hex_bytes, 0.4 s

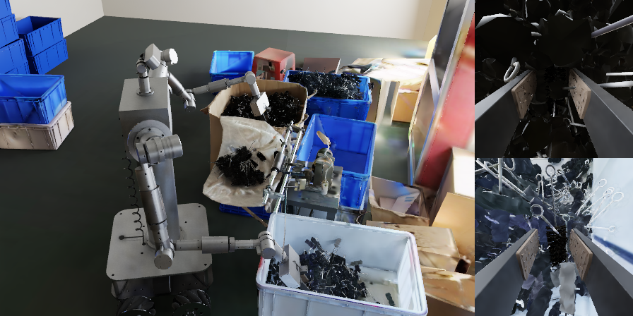R 270 1358 1090, 57 82 -6, -10 0 -100, 37. L 173 1222 2165, 35 93 -14, -38 1 -93, 39. Camera 1178, 0 56 83, 100 0 0

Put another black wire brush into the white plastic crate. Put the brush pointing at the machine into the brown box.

7F67926B98308377BD84285A8287427F580882083D
